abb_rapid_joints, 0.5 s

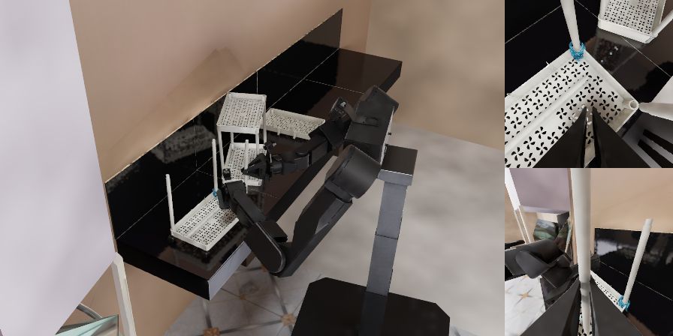R joints -32 39 70 -113 -43 -26 -5, 531 -38 210, 75 66 4, 66 -75 1, 10. L joints 29 -14 -37 87 34 -19 -68, 577 8 83, 33 -49 -81, -82 -57 1, 8. Torso joints 80. Base. Camera -40 1552 1380, 27 -78 -56, -95 -32 0
T_ROB_R: MoveAbsJ [-31.8,39.2,70.4,-113.5,-43.2,-25.6,-4.8], vmax, fine, tool0;
T_ROB_R: g_MoveTo 9.7;
T_ROB_L: MoveAbsJ [29.5,-13.7,-37.0,87.3,33.5,-18.7,-68.2], vmax, fine, tool0;
T_ROB_L: g_MoveTo 7.7;
Set_torso [79.7];
Set_base [0.0,0.0,0.0];

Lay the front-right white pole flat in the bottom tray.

T_ROB_R: MoveAbsJ [-40.3,40.1,75.7,-118.7,-39.0,-28.3,20.6], vmax, fine, tool0;
T_ROB_R: g_MoveTo 0.0;
T_ROB_L: MoveAbsJ [25.8,-22.6,-29.4,89.8,37.7,-25.9,-52.8], vmax, fine, tool0;
T_ROB_L: g_MoveTo 48.4;
Set_base [0.0,0.0,-0.1];
